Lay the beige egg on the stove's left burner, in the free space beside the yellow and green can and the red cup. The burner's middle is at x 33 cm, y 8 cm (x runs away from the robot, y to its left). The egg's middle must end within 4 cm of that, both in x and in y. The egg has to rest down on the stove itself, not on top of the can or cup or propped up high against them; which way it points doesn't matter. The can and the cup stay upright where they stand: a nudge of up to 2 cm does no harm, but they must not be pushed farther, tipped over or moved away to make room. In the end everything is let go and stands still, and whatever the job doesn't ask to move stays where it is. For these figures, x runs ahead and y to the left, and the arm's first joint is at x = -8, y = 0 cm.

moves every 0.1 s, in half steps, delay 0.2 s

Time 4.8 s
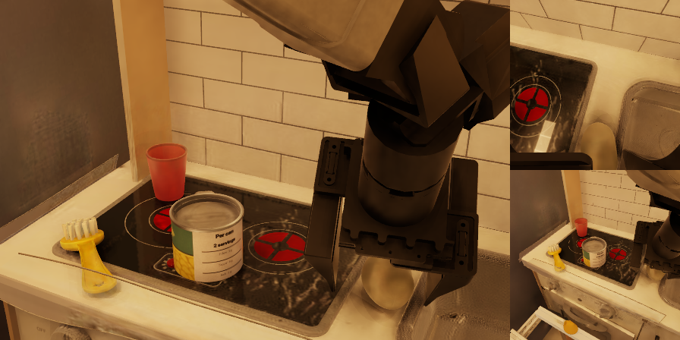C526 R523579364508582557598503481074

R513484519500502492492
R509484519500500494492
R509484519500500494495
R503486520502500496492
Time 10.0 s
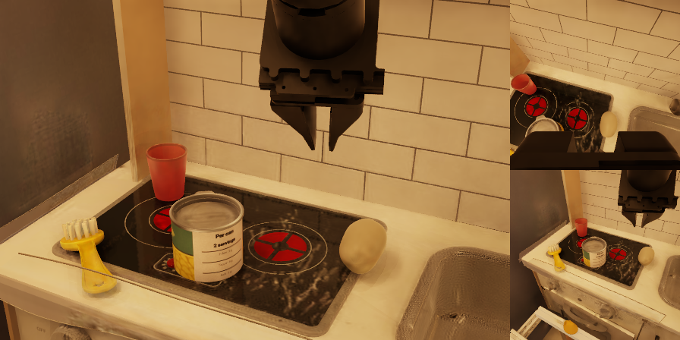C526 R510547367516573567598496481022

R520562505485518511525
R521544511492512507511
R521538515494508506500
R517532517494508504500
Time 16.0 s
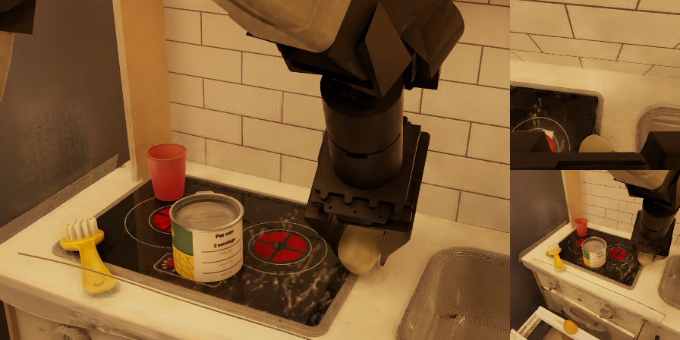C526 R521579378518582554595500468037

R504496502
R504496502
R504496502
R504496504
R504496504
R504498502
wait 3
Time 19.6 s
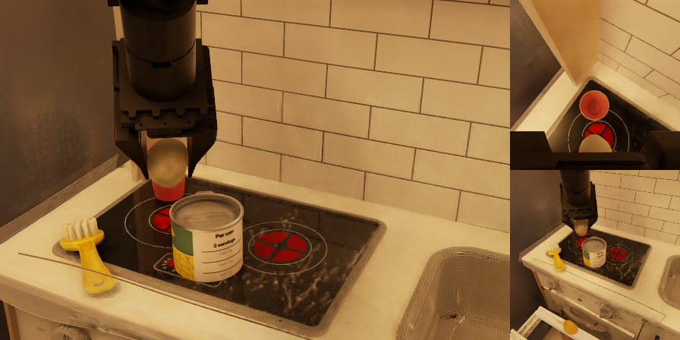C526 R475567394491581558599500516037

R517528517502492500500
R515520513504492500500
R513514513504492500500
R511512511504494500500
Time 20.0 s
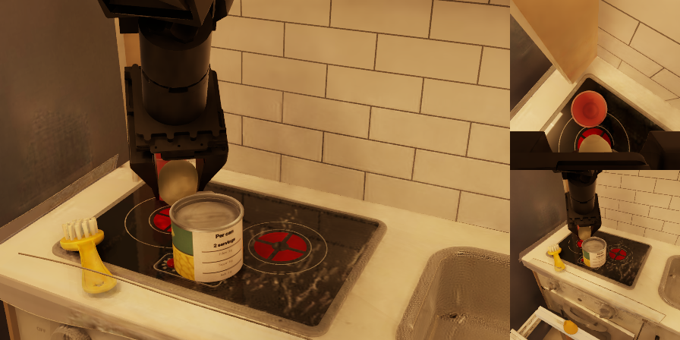C526 R477574397489582556598500520037

R509508509504496500500
R508510506
R506512506502494500500
R506518502500494502500
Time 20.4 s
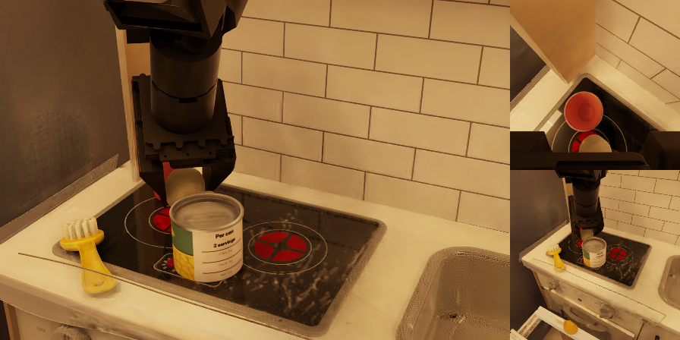C526 R479576398488582556598500521037

R504516500
R504508502
hold
hold
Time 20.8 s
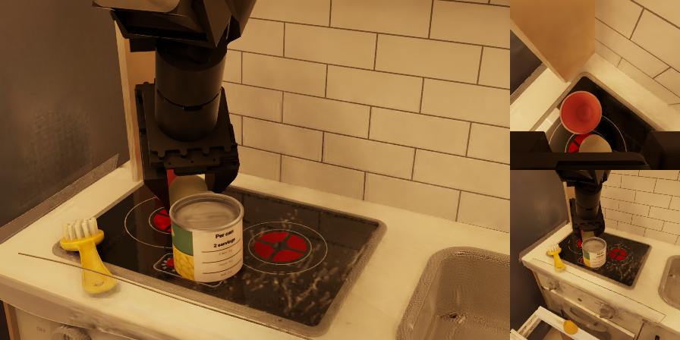C526 R479578398487582555597500522037

hold
hold
hold
hold
hold
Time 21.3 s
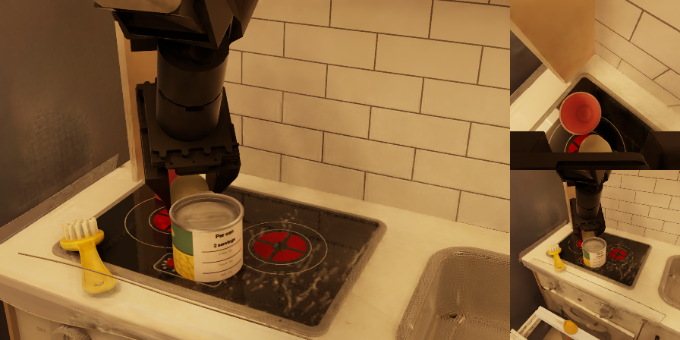C526 R479578398486582556597500523037

hold
hold
R500502498500500500532
R500502498500500500532
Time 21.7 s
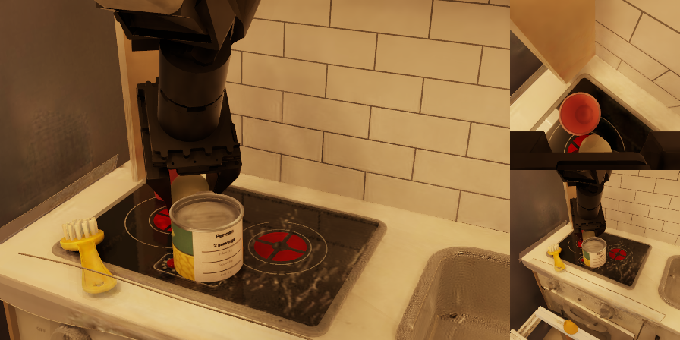C526 R479578399486581556597500524037

R500502496500500500522
R498502496
R498502496
R498502496
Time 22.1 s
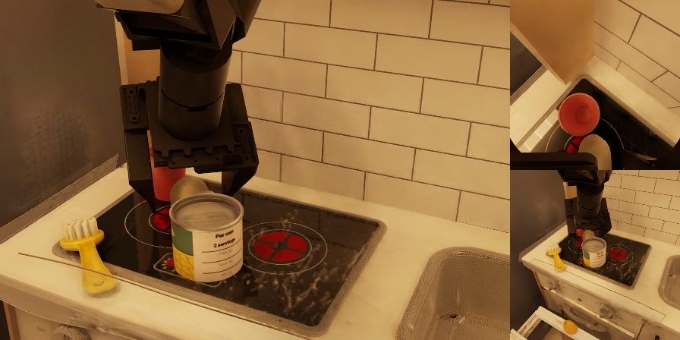C526 R479578399486581557597500524070

R498502496
R501478488504500500505
R503454482508498498505
R502432460512498501500
R500412442516496503500
R506390442516498503500
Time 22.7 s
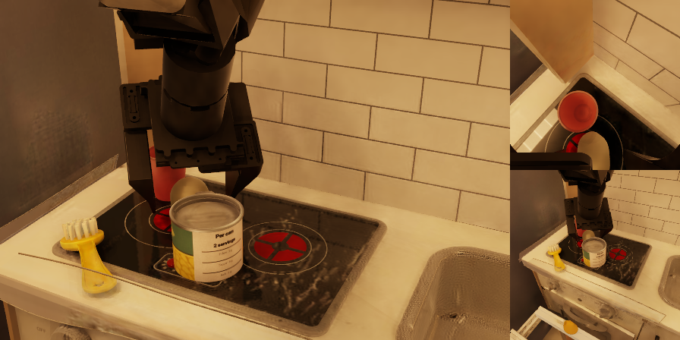C526 R480576397486581557597500524074

R511380453512498503500
R507412476510498501500
R508432506514498497500
R501454510512498495500
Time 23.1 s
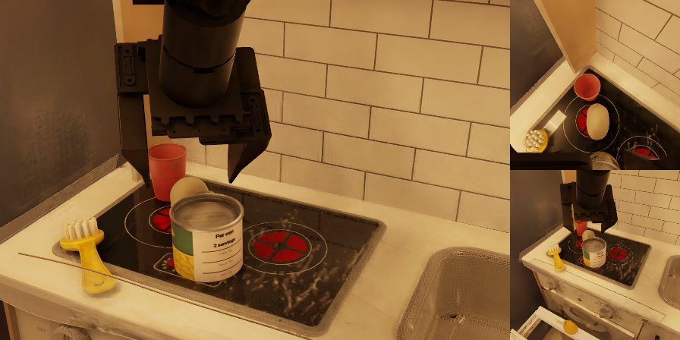C526 R482563387483579559597503523074

R500464506508498497500
R500466506508498497500
R500466506508498497500
R500468504506500496500
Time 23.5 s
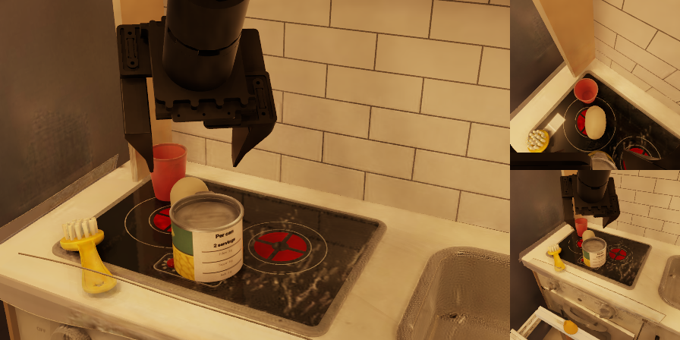C526 R482560388483577561597503523074

R500476504506500496500
R500488502
hold
R500504500
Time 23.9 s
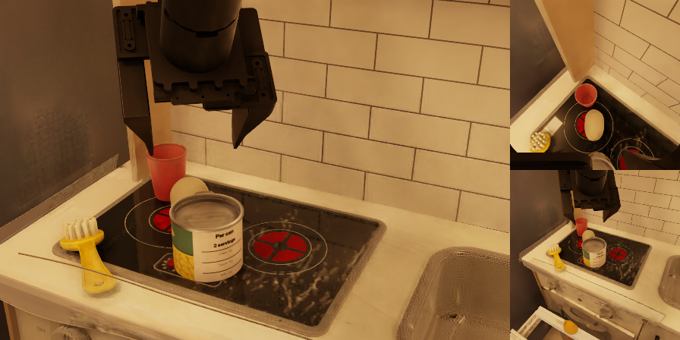C526 R482556388484575564597500524074

R500504500
hold
R500504500
R500504500
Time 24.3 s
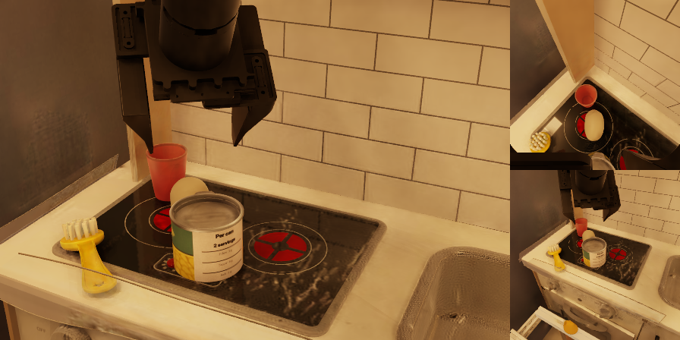C526 R482556388484575564597500524074

R500504500
hold
hold
hold
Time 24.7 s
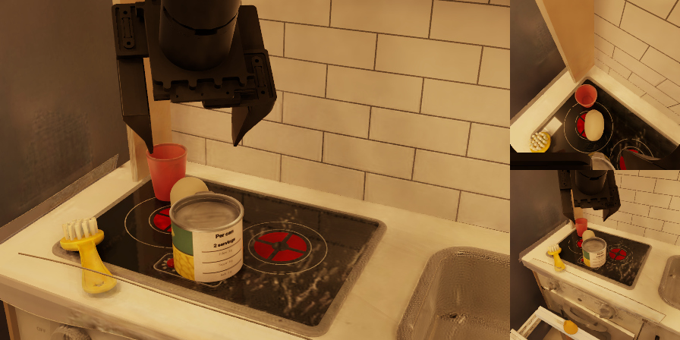C526 R482556388484575564597500524074

hold
hold
R500504500
R500504500
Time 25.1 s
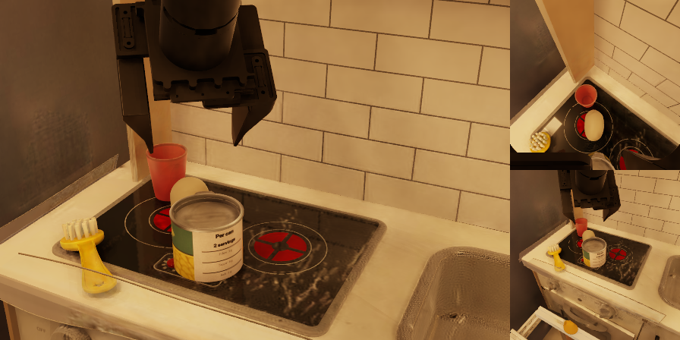C526 R482556388484575564597500524074

R500504498
R500504498
R500504498
R500504498
R500504498
R500504498
R500504498
R500504498
R500504498
done
